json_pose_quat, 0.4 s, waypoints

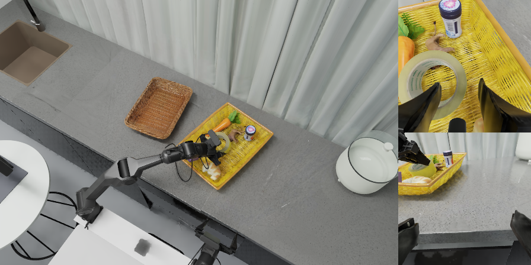R 174 -279 58, 98 1 -21, 0 -100 -9, 115. L 467 -121 93, 64 -39 -67, -58 -81 -9, 49. Camera -115 -333 1293, 44 24 -86, 48 -88 0
{"right": {"position": [0.174, -0.279, 0.058], "rotation": [0.033, -0.777, 0.028, -0.628], "gripper": 0.115}, "left": {"position": [0.467, -0.121, 0.093], "rotation": [0.088, 0.863, -0.298, 0.399], "gripper": 0.049}}

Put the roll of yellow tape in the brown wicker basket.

{"left": {"position": [0.488, -0.133, 0.054], "rotation": [0.070, 0.862, -0.304, 0.399], "gripper": 0.050}}
